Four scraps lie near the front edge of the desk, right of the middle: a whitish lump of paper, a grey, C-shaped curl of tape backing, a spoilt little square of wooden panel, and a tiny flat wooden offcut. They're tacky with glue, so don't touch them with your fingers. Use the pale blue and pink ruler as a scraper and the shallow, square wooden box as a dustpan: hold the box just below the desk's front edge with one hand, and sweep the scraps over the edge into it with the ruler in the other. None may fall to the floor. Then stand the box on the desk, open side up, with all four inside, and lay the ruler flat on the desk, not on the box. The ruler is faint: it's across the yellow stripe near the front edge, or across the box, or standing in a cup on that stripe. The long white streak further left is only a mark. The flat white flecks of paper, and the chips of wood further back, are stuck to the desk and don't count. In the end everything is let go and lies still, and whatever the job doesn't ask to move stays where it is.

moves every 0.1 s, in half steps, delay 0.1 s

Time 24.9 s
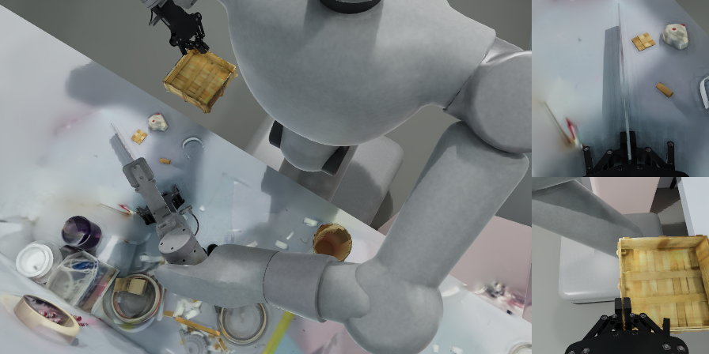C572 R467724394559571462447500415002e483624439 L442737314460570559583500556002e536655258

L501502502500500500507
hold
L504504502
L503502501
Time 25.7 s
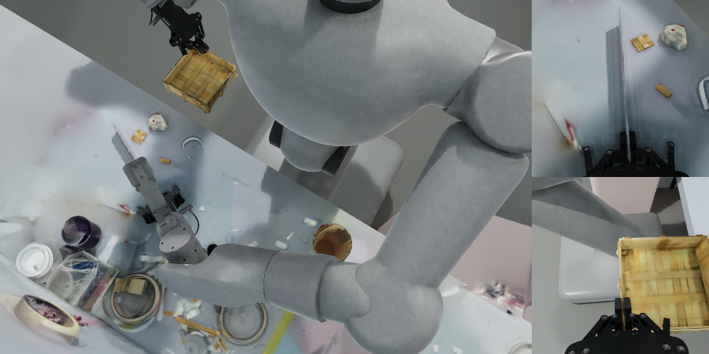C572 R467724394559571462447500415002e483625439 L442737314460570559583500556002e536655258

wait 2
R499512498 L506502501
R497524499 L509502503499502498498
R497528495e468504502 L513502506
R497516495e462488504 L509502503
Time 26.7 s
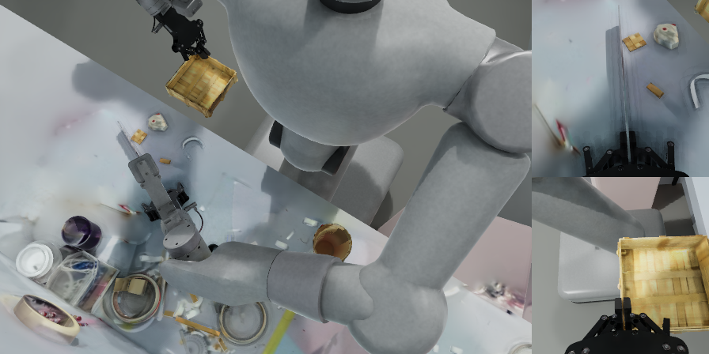C572 R467732394560571463447500415002e477627439 L445737316462571559584501554002e538655257

R496530493e473514499 L514502507
R497528499 L516502509500504500498
R495528496 L514502510
R494530494 L514502510
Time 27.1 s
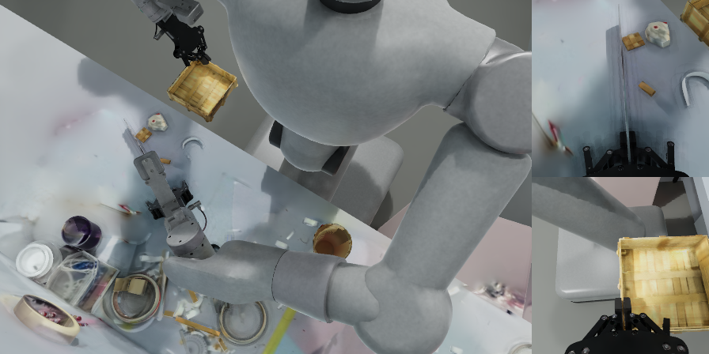C572 R467738394560571463447500415002e474630438 L447737317463571560585501552002e539656257

R496522493 L512502507499502498498
R496520493e482512498 L512502507499504498498
R497526495e478514496 L514502507
R497528499 L516502509499504498498e510510501
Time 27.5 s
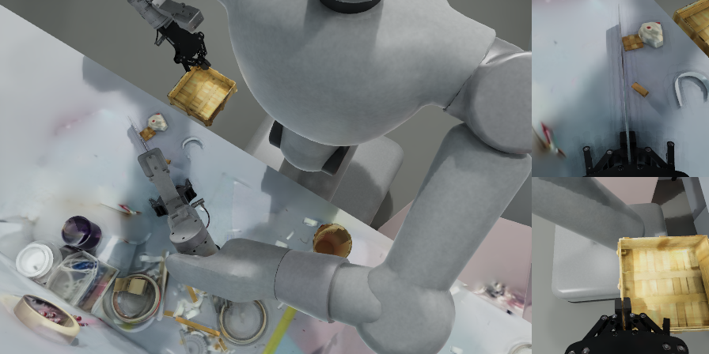C572 R466743394559571463446500416002e472634437 L449737318464572560586500551002e540656257

R495528496 L514502507e510510501
R494530494 L514502507502504499498
R496524493 L512502507
R496516491 L509502506
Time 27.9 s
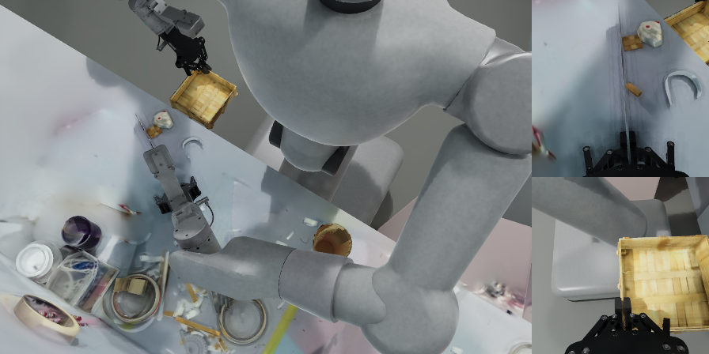C572 R466749394560571463447500415002e470638436 L451737319466572561587500549002e542657256

R495512489e482510495 L511502505
R491510487e478506496 L511502505499502498498
R489508488 L511502505
R486506478 L512502507500504500498
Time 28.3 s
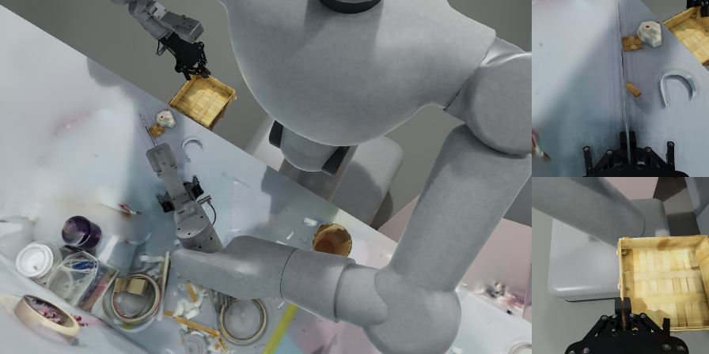C572 R465751392560571463447500415002e468640436 L452737320467572561588500548002e542657256

R482502473 L513502506
R481500472 L514502507499504498498e511510502
R489500481 L511502505e509510503
R496500491 L517502508502504499498
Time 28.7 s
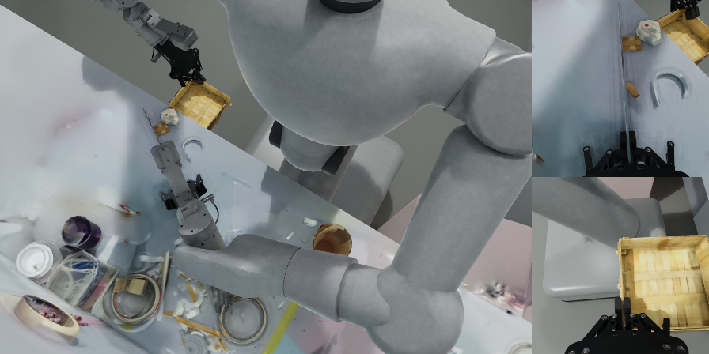C572 R462751388559571462446500416002e465641435 L454737321468573561589500546002e544657256

Re487498499 L525502512500506500498
Re487496499 L526502514499506498498
L525502512499506498498
L523502509
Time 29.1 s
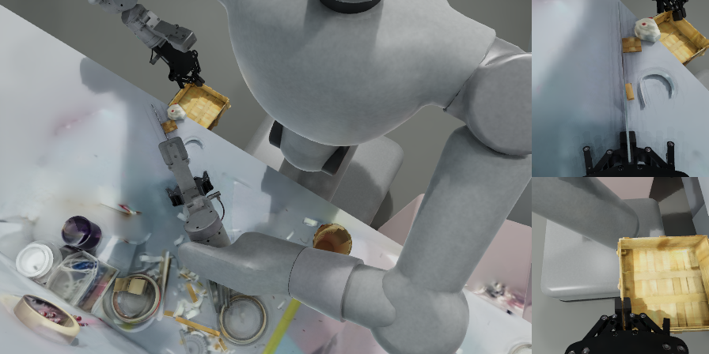C572 R462751388559571462447500415002e464641435 L459737323470573562590500543002e545658255

L522502507500504500498
L519502507500506500498
L516502506
L516502506
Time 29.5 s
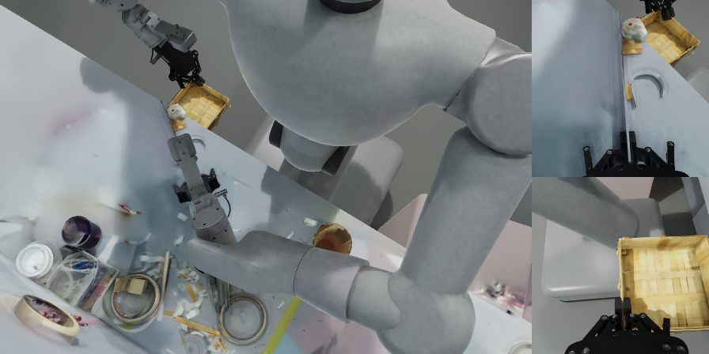C572 R462751388559571462447500415002e464640435 L462737325472572563591500541002e547658255

L512504504499504498498
R503500498 L511504502
R505500497 L512502504
R507500496 L515502504e513508501
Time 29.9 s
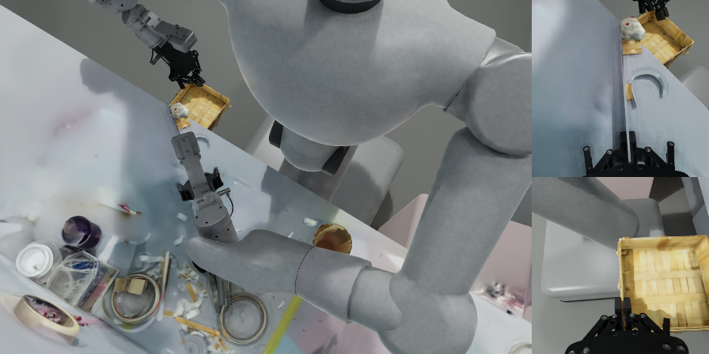C572 R462751387559571462447500415002e464640435 L464737326473573563592500539002e547658254

R508500497 L511504502e511508502
R508500497 L509502503
R507500496 L512502504
R507500496 L512502504
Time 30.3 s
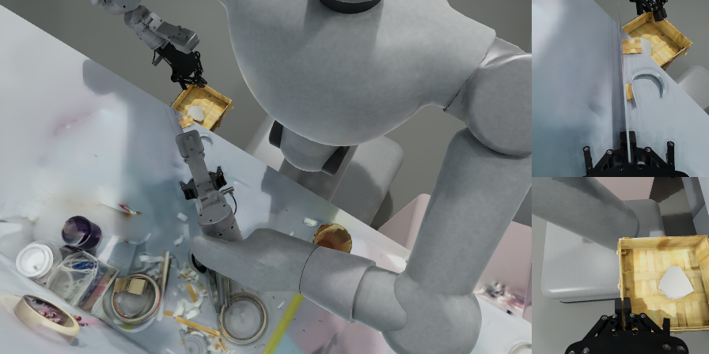C572 R464751386559571462447500415002e465640435 L465737326473573563592500539002e549658254

R505502497 L511502505500502500498
R506502498 L511502505
R507500496 L512504504
R506500494 L512504504
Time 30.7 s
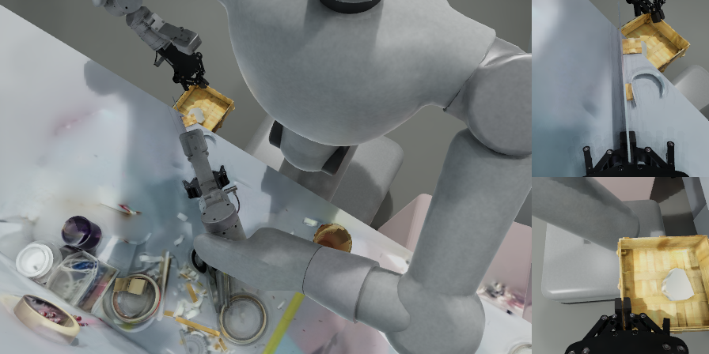C572 R465751386559571462447500415002e466640435 L467737327473573563592500539002e550658254

R507500496 L513502506
R505500497 L511502505499502498498
R504500499 L507504503
L506504501
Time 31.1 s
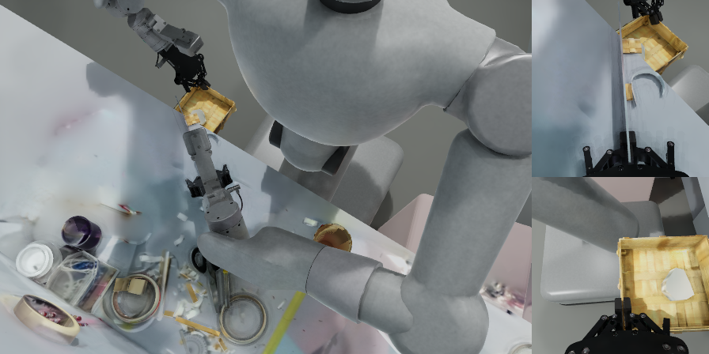C572 R466751385559571462447500415002e466640435 L468737327473573563592500539002e551658254

L506504501
L504502502
L504502502
L506504501
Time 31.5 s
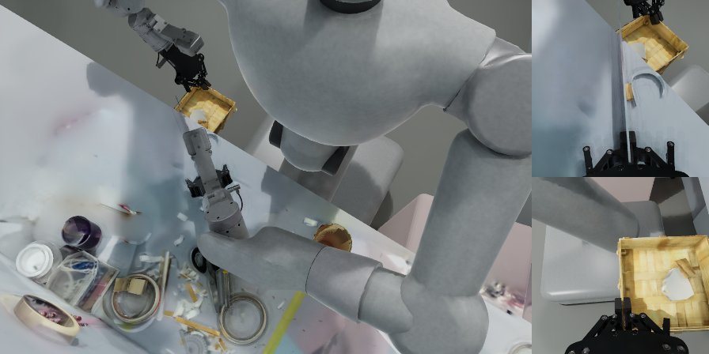C572 R466751385559571462447500415002e467640435 L468737327473573563592500539002e551658254

L506504501
L504502502
R510500493 L507502503
R520500487 L509504503500498500498
R525500483 L509504503500494500498
R525500483 L509502503499494498498
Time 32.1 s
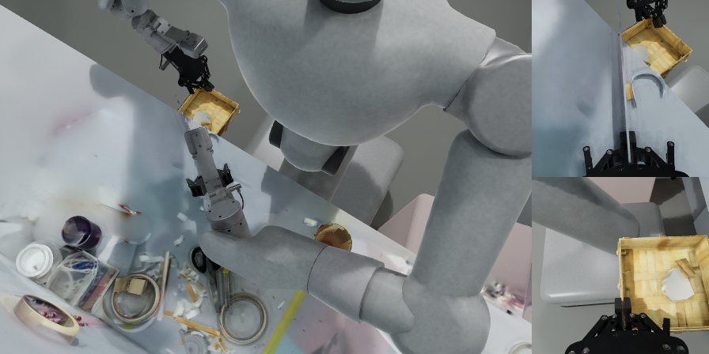C572 R469751383559571463447500415002e469641435 L468737327472573562591501540002e552659253

R525500483 L511502505501494497498
R525498483 L509504503
R525498483 L509504503502494499498
R525500483 L511502505500494500498
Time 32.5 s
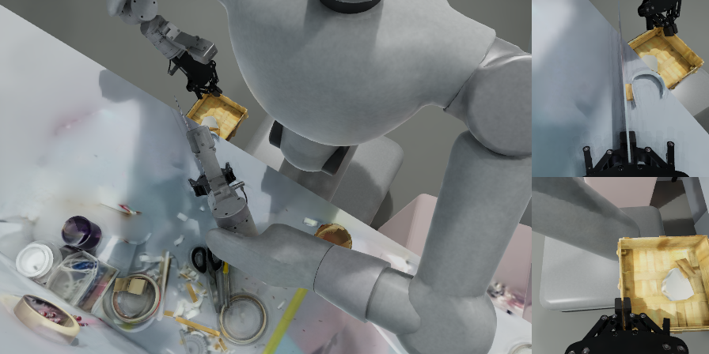C572 R474751380559571463447500415002e472641436 L469737328469573561590501544002e554659253

R515500490 L511502505
R515500490e521510498 L508504504501498497498
R520500487e527510497 L507504503501496497498
R523500480 L509502503501494497498
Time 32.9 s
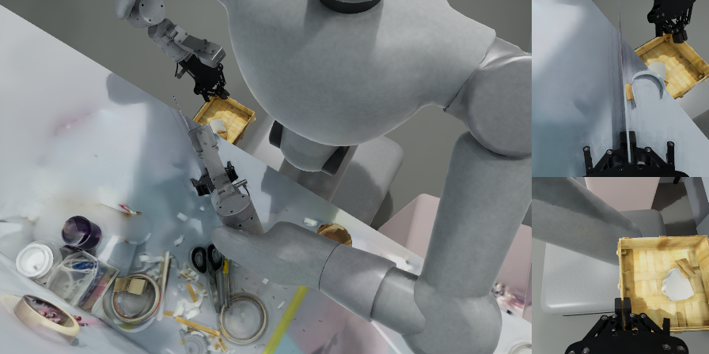C572 R478751378560571463447500415002e475642436 L470737328468573560589501547002e556660253

R521500481 L511502505502494499498
R516500484 L508504504
R506500491 L517504511499496498498
R499500496 L527504516
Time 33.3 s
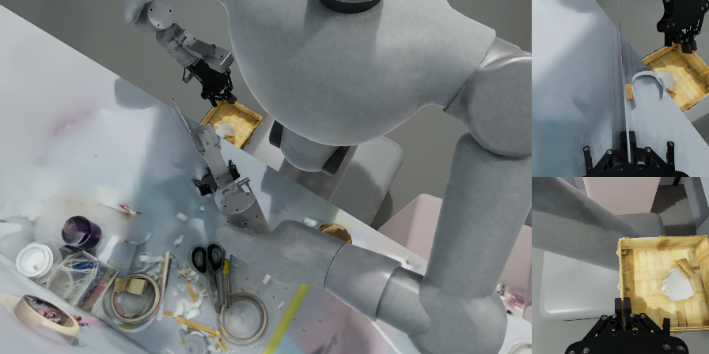C572 R482751376560571463447500415002e478642435 L471737329465573558587501550002e558661253

L532504519502498499498
L528504517
L528504517501498497498
L526504514
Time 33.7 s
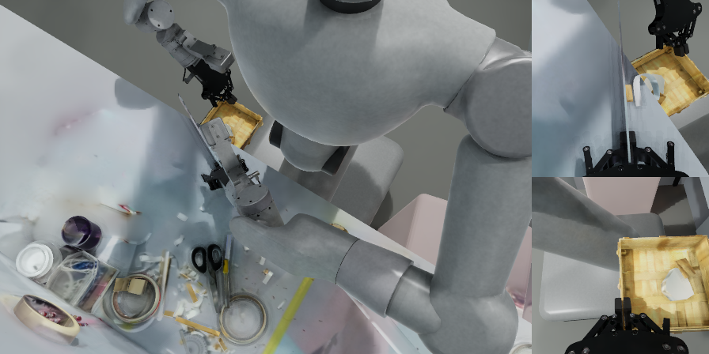C572 R482751376560571462447500415002e478642435 L476737332464573558586501552002e562662253

L523504513501498497498
L522504512
Re508506497 L522504512
Re508506497 L518504509500498500498
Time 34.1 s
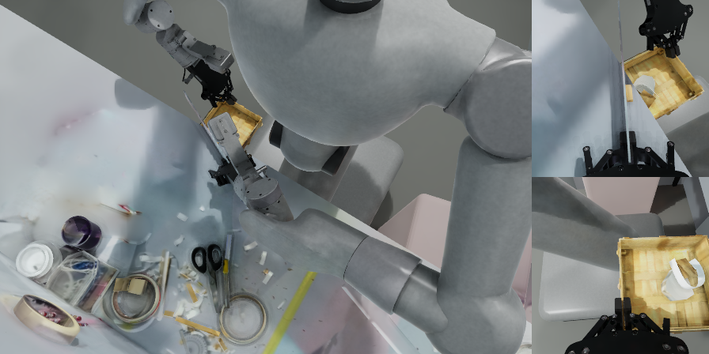C572 R482751375560571463447500415002e479642435 L479737334464573558585501553002e564662254

L517504508
L518504509
L516504509
L514504507501498497498
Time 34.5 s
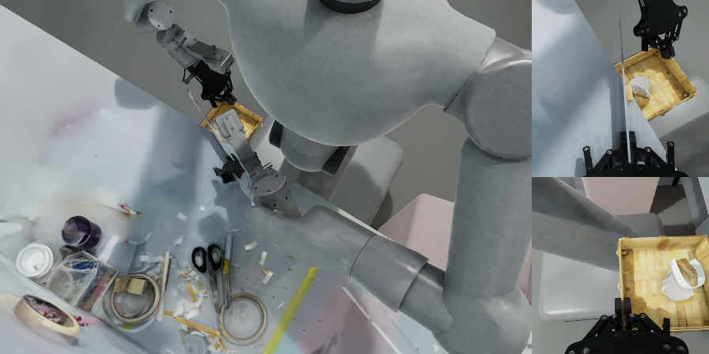C572 R482751375559571462447500416002e479643435 L481737335463573557584501554002e566663254

L513504506
L513504506
L513504506
L513504506
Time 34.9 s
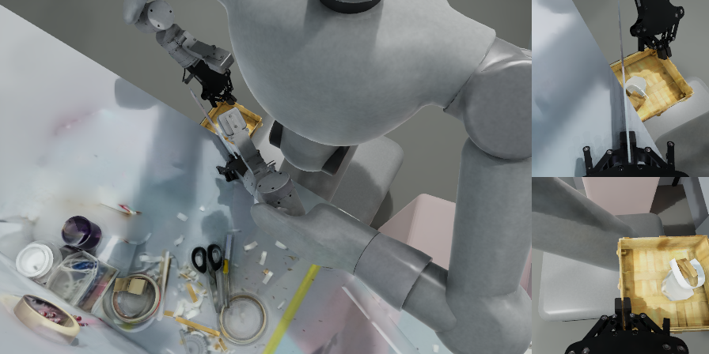C572 R482751375559571462447500415002e479643435 L483737336462573557584501554002e568663254

L512504507
L512504507
L514504507501498497498
L513504506
